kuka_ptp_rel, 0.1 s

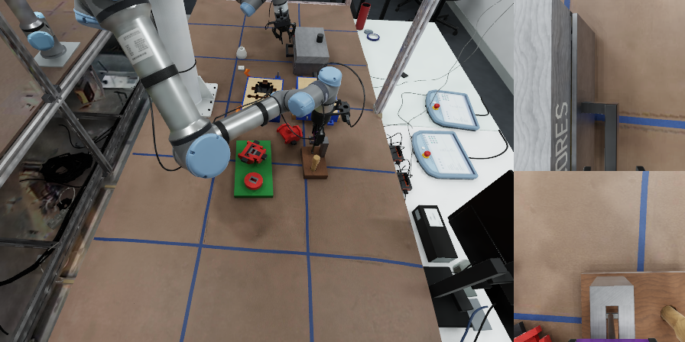R joints 57 -60 86 -84 126 42, 626 -357 135, 3 2 -100, 5 -100 -2, 65. L joints -47 -96 -107 -111 -110 31, 503 420 116, 24 0 -97, -97 -2 -24, 42. Camera 421 -1147 986, -3 58 -82, 100 6 1

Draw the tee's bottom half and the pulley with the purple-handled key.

R: PTP_REL {A1 -0.03, A2 0.14, A3 0.01, A4 -0.38, A5 -0.13, A6 0.05}
R: GRIP(82.1)
L: GRIP(41.6)
